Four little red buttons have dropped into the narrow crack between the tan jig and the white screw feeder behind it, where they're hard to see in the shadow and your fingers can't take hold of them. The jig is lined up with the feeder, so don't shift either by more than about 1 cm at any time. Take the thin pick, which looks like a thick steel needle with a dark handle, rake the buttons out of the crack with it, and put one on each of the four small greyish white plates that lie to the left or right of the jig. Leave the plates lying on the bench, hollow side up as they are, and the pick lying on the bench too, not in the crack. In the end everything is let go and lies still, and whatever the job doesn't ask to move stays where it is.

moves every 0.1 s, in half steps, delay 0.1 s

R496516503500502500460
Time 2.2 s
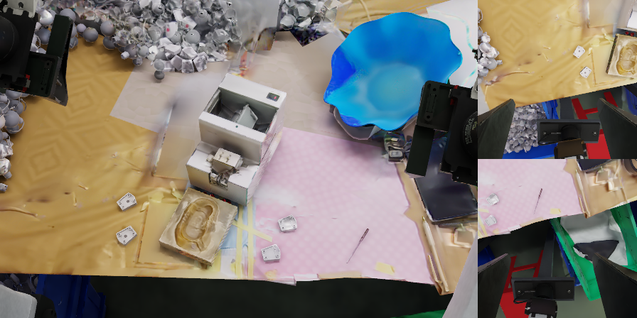C557 R565624324511587547596502474087 L432624356512587548597500475087

R493532507498504498460
R489554510498508498460
R486562512498512500474
R487560508498514500482
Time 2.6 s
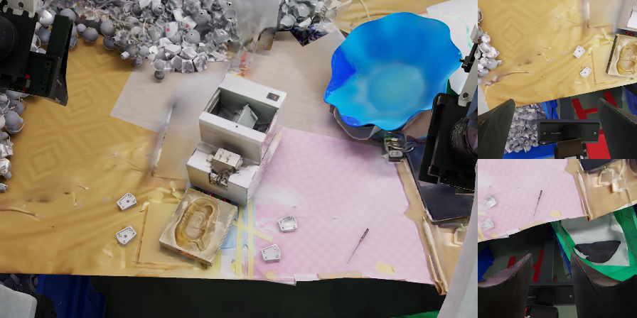C557 R565632327511588545596502473033 L432624356512587548597500475087

R488564512498516500495
R488566514498518500500
R486570514498518500500
R491542505498516500500
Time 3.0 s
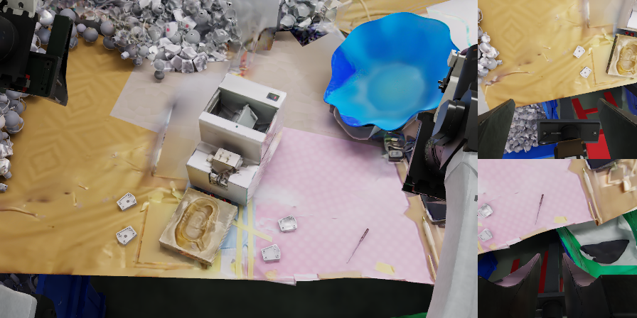C557 R563646330513590542594501467022 L432624356512587548597500475087

R491544507498516500500
R494552515500516500500
R490574516494516501500
R491560511494514503500
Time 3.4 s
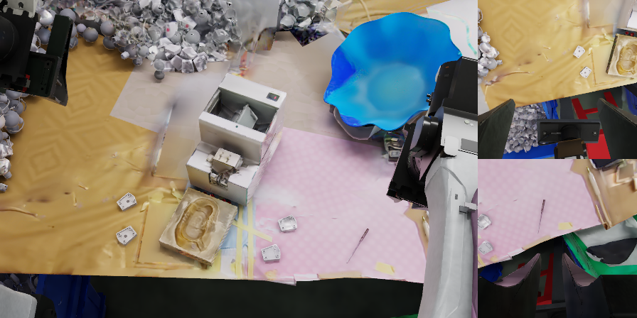C557 R562655332516590541592501461022 L432624356512587548597500475087

R492564513492514503500
R492570517494514501500
R488582518492516501500
R491568509490514501500
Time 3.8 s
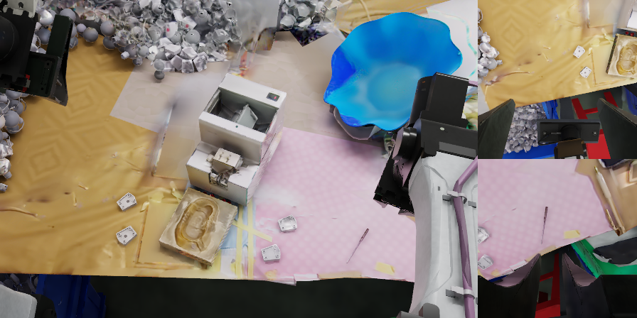C557 R561666336517591537590501455022 L432624356512587548597500475087

R493566509492514501500
R494566515496514501500
R490574512494514501500
R491562505492514501500
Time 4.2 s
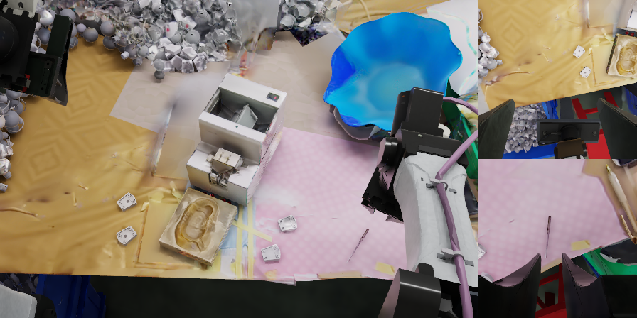C557 R560678338518592533587501450022 L432624356512587548597500475087

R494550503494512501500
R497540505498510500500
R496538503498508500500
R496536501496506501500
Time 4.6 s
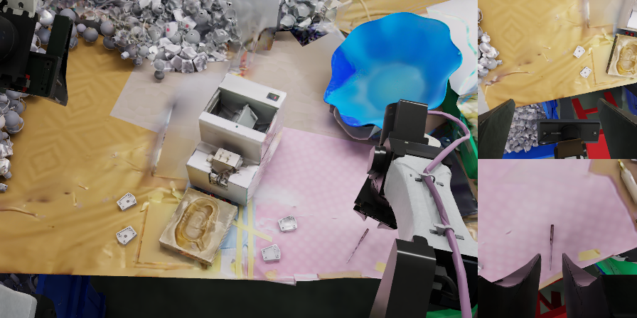C557 R559686339519593530584501446022 L432624356512587548597500475087

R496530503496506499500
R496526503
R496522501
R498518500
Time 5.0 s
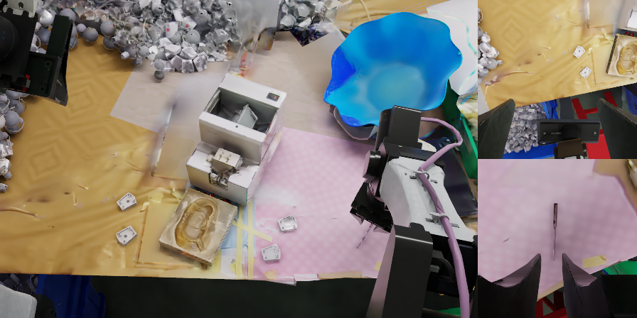C557 R559691340519594529583500444022 L432624356512587548597500475087

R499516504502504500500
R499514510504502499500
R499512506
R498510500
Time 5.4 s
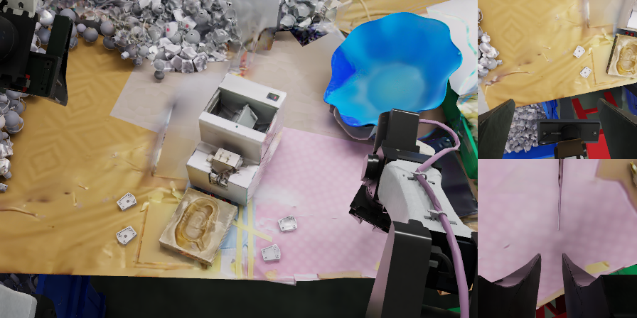C557 R559692341520593531583501444022 L432624356512587548597500475087

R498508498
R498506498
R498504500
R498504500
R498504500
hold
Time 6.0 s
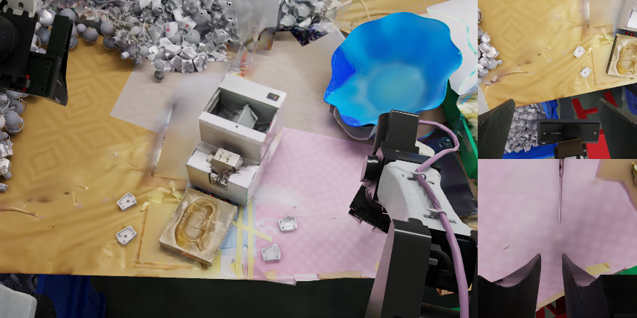C557 R559693341520593530582501443022 L432624356512587548597500475087

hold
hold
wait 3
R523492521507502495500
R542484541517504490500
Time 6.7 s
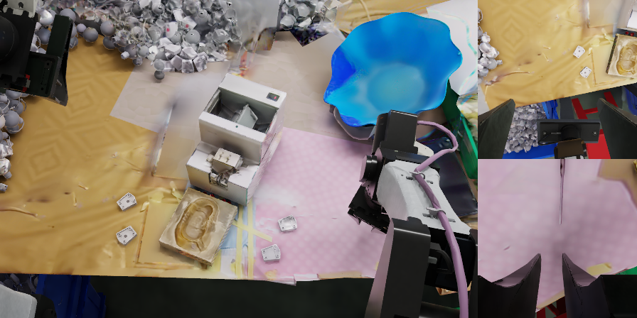C557 R559693341520593531582501443022 L432624356512587548597500475087

R551478545517504490500
R559476546518504487500
R560476552518502485500
R556474553518500485500
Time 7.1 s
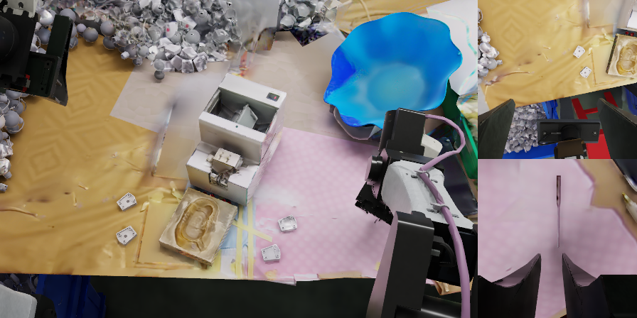C557 R564693347524589538581503441022 L432624356512587548597500475087

R551476545514498486500
R546476540512498488500
R542476537512498488500
R532476528509500491500
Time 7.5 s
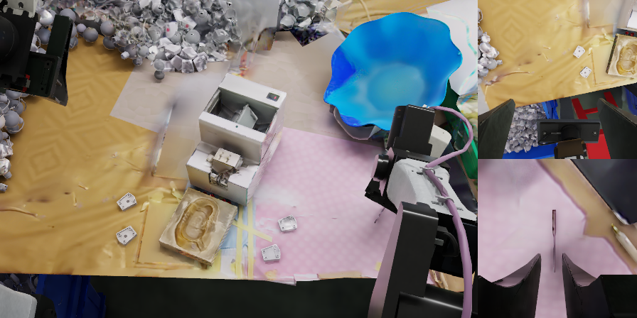C557 R569693352529585543581502442022 L432624356512587548597500475087

R527480522507500493500
R525486523505498495500
R524490525505498495500
R524492525505498495500
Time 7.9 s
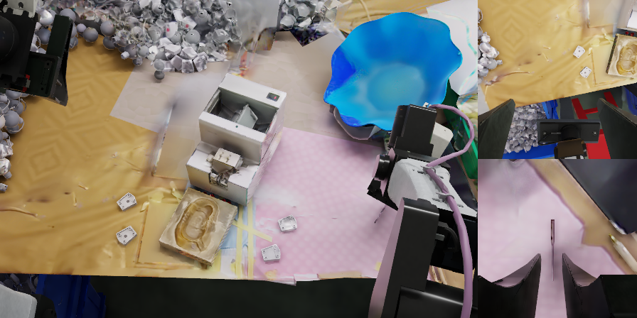C557 R571694354530584544581501442022 L432624356512587548597500475087

R522492527505498495500
R522486525505498495500
R521480521505498495500
R519476522507498495500
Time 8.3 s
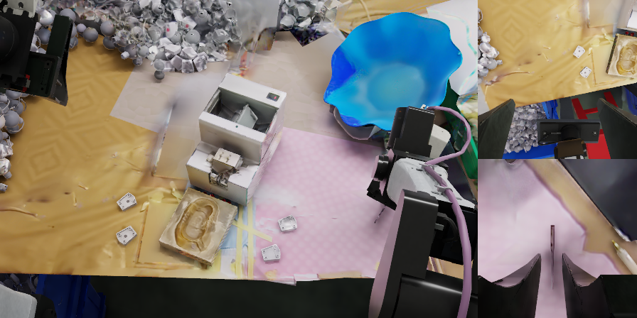C557 R571696354530585544582501443022 L432624356512587548597500475087

R519474522507500495500
R519476520506500497500
R519476520506500497500
R516482512
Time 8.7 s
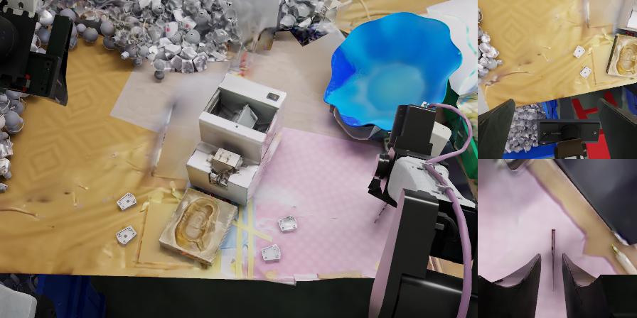C557 R572695356531583546582501443022 L432624356512587548597500475087

R506492503
hold
hold
hold
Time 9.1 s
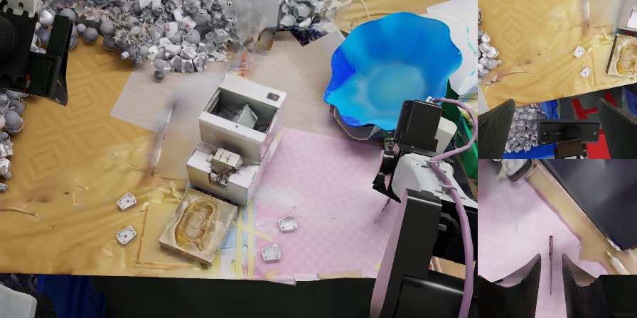C557 R574693357532583546582501443022 L432624356512587548597500475087

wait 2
R500506502
R500512502502500500500
R500512502
R498518500502502500500
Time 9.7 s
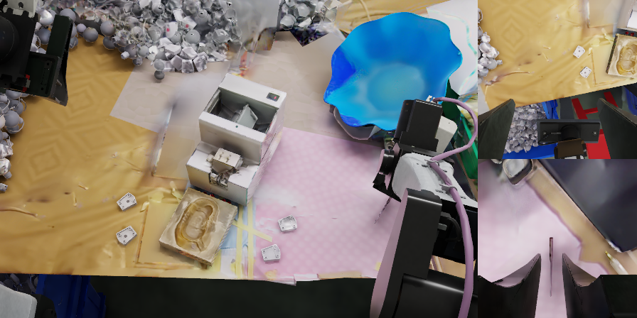C557 R574693358532582547582501443022 L432624356512587548597500475087

R495524497
R493528493
R492532485
R490534483494502503500
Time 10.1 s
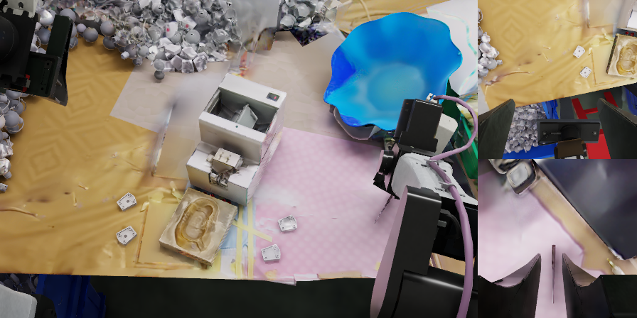C557 R574694360533581549582502443022 L432624356512587548597500475087

R489536479492502503500
R489538479492502503500
R489536479492502503500
R489536479492502503500
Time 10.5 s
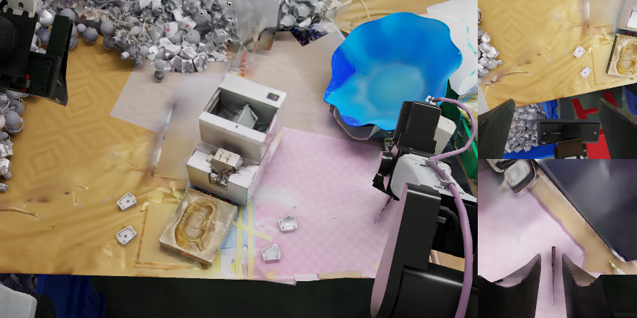C557 R574695359532581548582501443022 L432624356512587548597500475087

R489536477492502503500
R489536477490502503500
R489536477490502503500
R489536479490502503500
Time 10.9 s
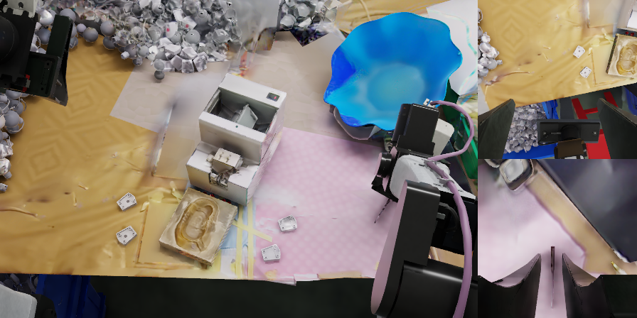C557 R574697359532582547582501443022 L432624356512587548597500475087

R489534479492502503500
R489532479492502503500
R500500500500500500500
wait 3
R500508498498500500500
R499514496
R497514496496500501478
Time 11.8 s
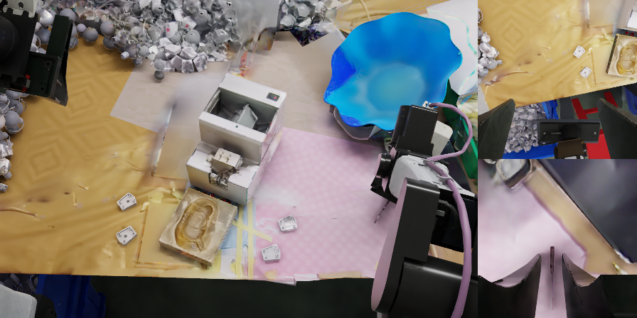C557 R574698359532583546582501443022 L432624356512587548597500475087

R497514496496500501478
R497514496496500501491
R497514494
R495514495
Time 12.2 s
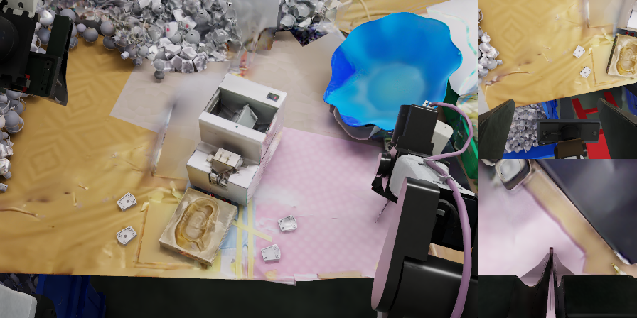C557 R574698359532583546582500443003 L432624356512587548597500475087

R495514495
R501472510506500499497
R505430523518500496497
R502416516514514498497
R499404508510526499497
R497410505514542498497
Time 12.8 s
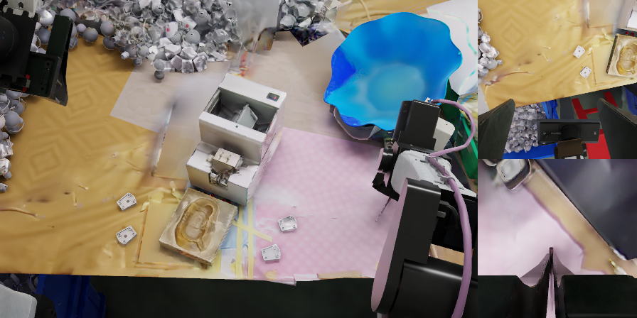C557 R574696358532584543581500441003 L432624356512587548597500475087

R495424505518550496497
R485454496514556496497
R484474490510560497497
R486476490512562496497
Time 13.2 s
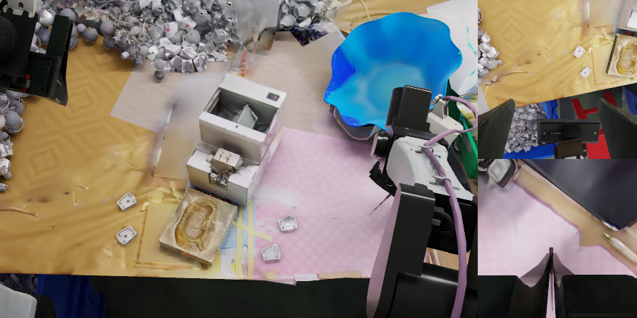C557 R572691356540585534566499425003 L432624356512587548597500475087

R487476492513562494497
R486480490513562494497
R484484490513562494497
R485488492513564494497
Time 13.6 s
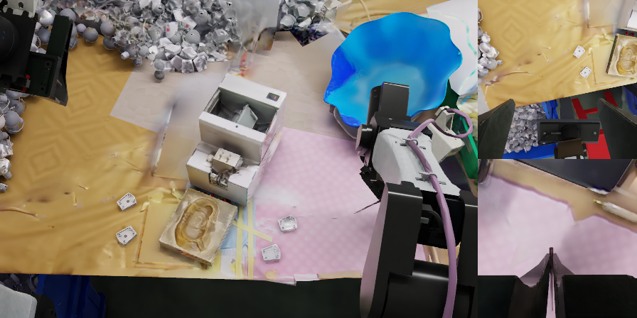C557 R568690351548585521543498410003 L432624356512587548597500475087

R485490494513564492497
R487494496515564492497
R487498496515562492497
R490502497515562492497
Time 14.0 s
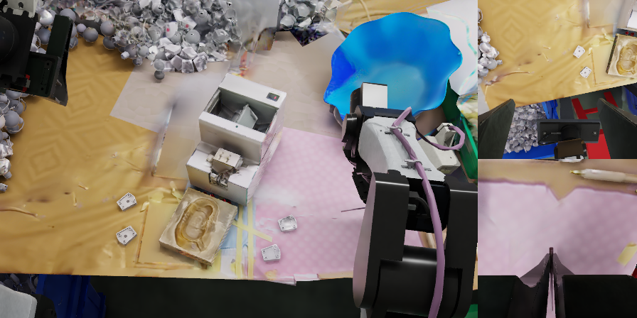C557 R565691348552585504515496401003 L432624356512587548597500475087

R488504498515562492497
R488508502515560492497
R486512504515560494497
R499514506515558494497
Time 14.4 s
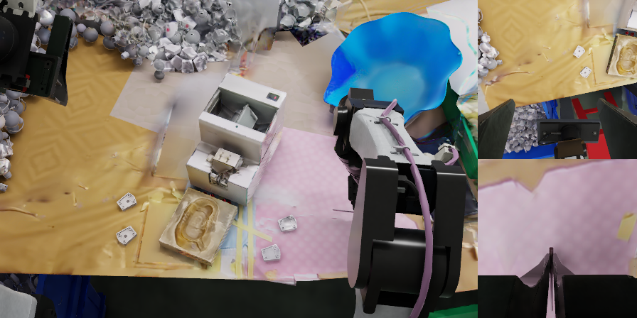C557 R562694345552584488485495401003 L432624356512587548597500475087

R506514503513554494497
R507510505512540496497
R505506507512528496497
R507498505510516497519
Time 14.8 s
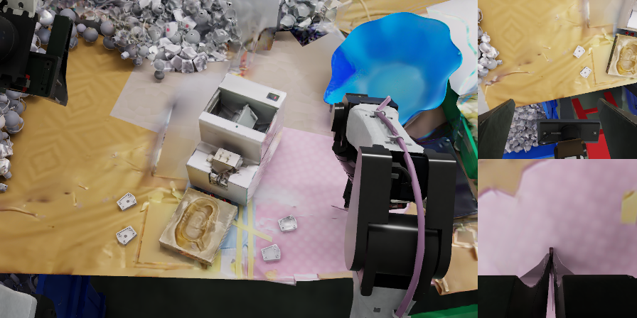C557 R561698344550584479463498407003 L432624356512587548597500475087

R506494503506510497519
R504492501504506497514
R504492501504504497500
R504492501
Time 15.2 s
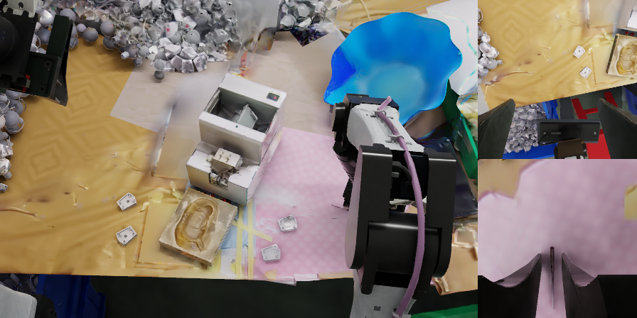C557 R562698345549585478460500409021 L432624356512587548597500475087

R504492501
R505468507510504497500
R506444513518502496500
R501438506517486494500
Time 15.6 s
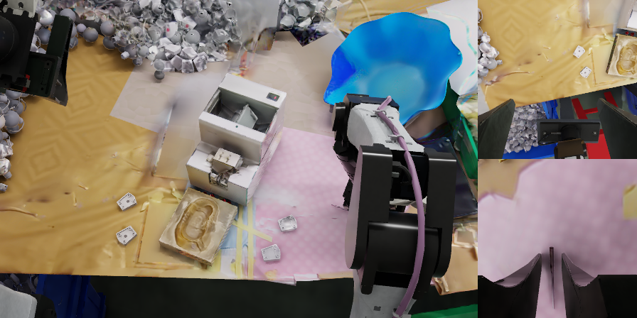C557 R562698345549584478458501409021 L432624356512587548597500475087

R495436497515472490500
R496444488509456489500
R496458484503448490500
R496468488499442490500
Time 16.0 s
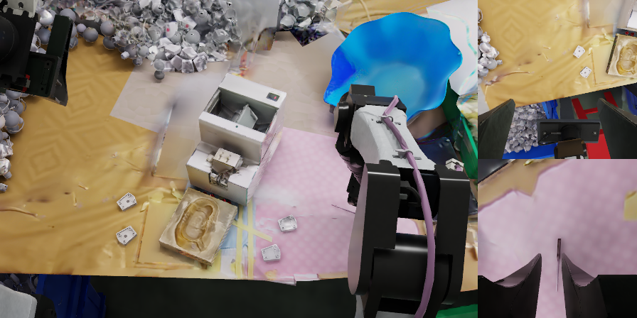C557 R562690346553585492468511406021 L432624356512587548597500475087

R496472486498440488500
R502480484497440490500
R505488479497442492500
R503492481497440490500
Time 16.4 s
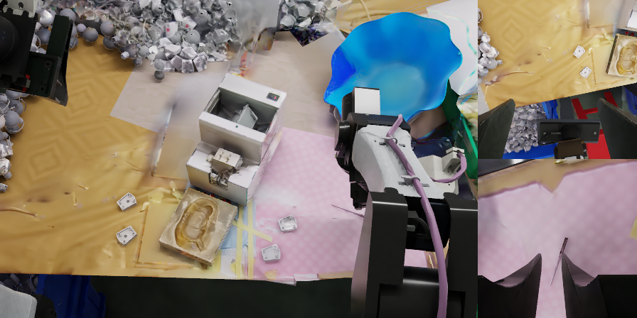C557 R562687347555583511493518402021 L432624356512587548597500475087

R499494480495440491500
R497494480495438491500
R496496482497438490500
R494496483497438490500
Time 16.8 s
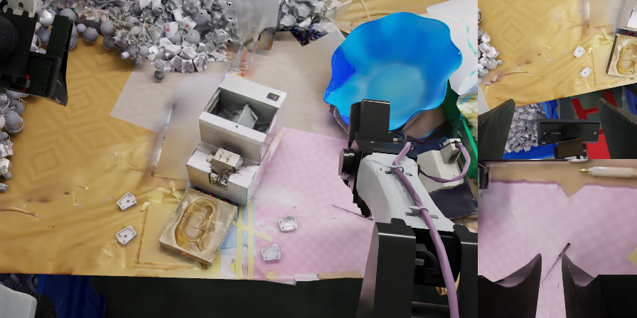C557 R563686348553579529521521404021 L432624356512587548597500475087

R492498483497438490500
R490500485497438492500
R490500485499436492500
R488500488501436492500
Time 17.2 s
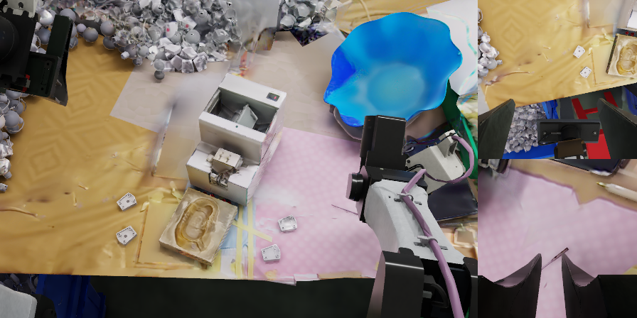C557 R564686348547576545546522414021 L432624356512587548597500475087

R484500488501436490500
R482500490501436490500
R481500491503434492500
R483498492505434491500
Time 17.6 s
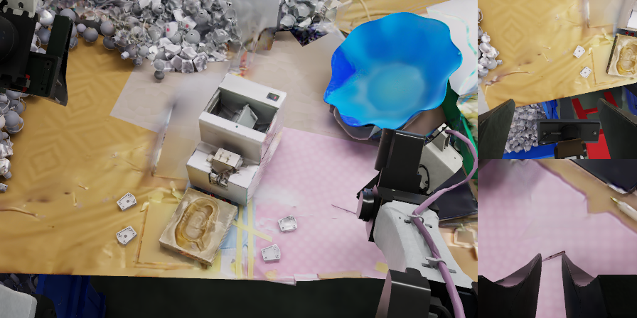C557 R564686348535574558568522430021 L432624356512587548597500475087

R479496493507434491500
R477496495507434491500
R475496493507434491500
R475504493507434493500
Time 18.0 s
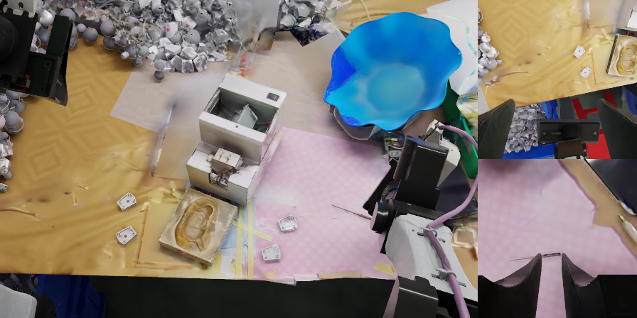C557 R565686348521571567585520452021 L432624356512587548597500475087

R473514492505432495500
R476504499507432495500
R479496507511432492500
R479488509513432494500
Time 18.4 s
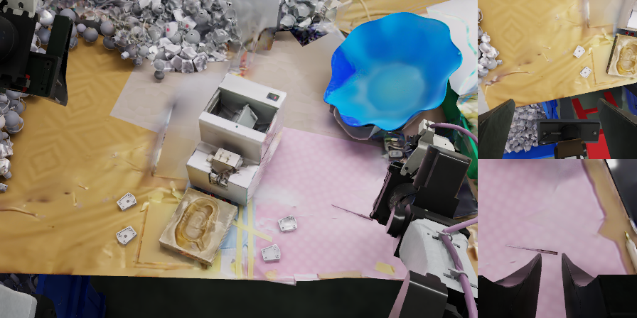C557 R564687347503570571595519477021 L432624356512587548597500475087

R480480513517432492500
R480480513517432492500
R479484511517432494500
R481484511519434493500
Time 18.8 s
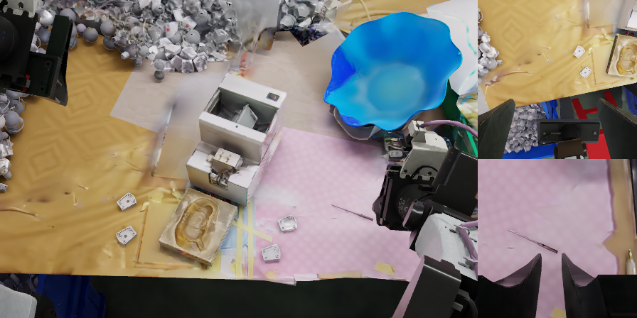C557 R563687347484569571598518505021 L432624356512587548597500475087

R484482512523434493500
R484480512523434493500
R484480512525434492500
R486482514527434492500
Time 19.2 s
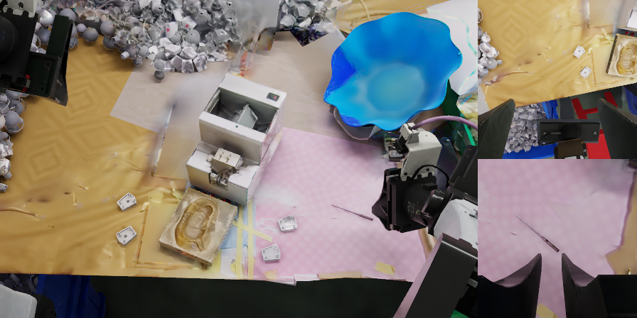C557 R562687347465568565593518532021 L432624356512587548597500475087

R488486514527436492500
R488490516529436492500
R490492518531436492500
R492492517531436492500
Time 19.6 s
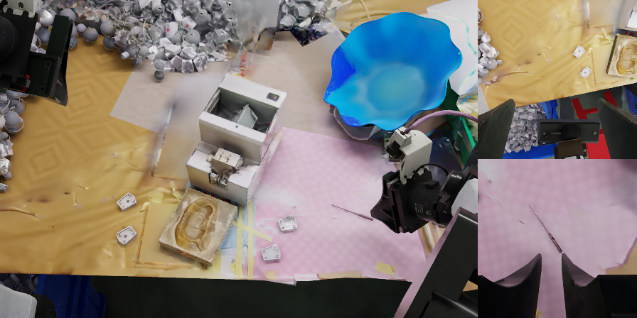C557 R561688346448566554580517557021 L432624356512587548597500475087

R494492517533438491500
R499498518533440489500
R502504516533440489500
R498508514529452492500
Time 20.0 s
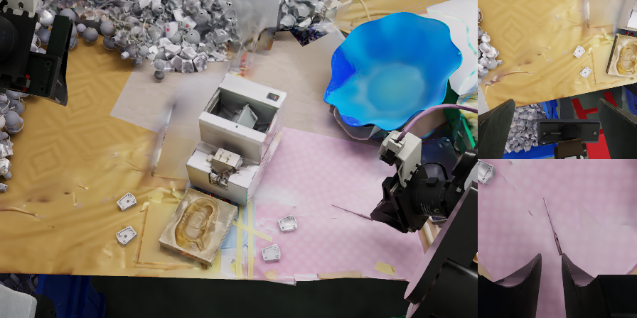C557 R560689345435565539560513579021 L432624356512587548597500475087

R494508515527464494500
R488506512522474497500
R483504508516480500500
R481506507510482503500
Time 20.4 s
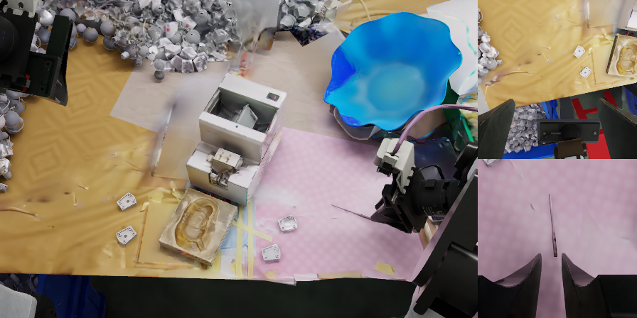C557 R560692346430564533546505588021 L432624356512587548597500475087

R480504505508484503500
R483502508508488501500
R483498508508492501500
R485496508506494501500
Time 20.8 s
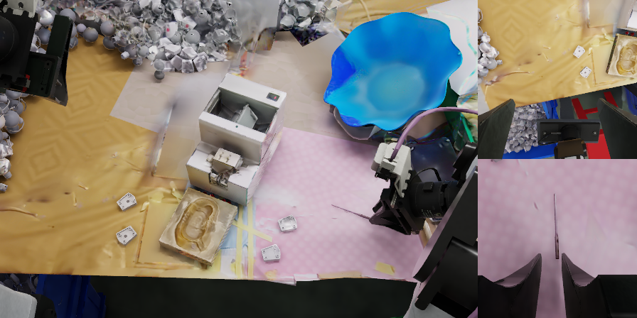C557 R559693345429564530542504591021 L432624356512587548597500475087

R487496508506494503500
R487496508506494503500
R487496508506494503500
R487496508506496503500
R489496506
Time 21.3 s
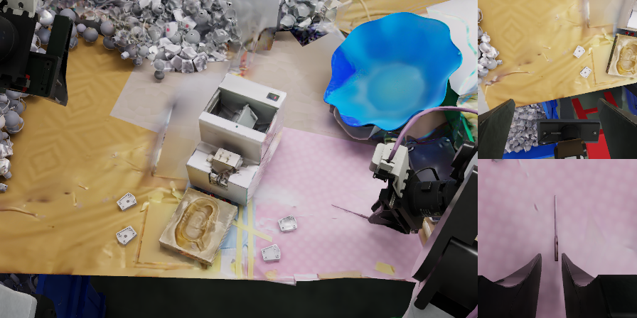C557 R559693346429564529540503592021 L432624356512587548597500475087

R493496505
R496498503
hold
hold
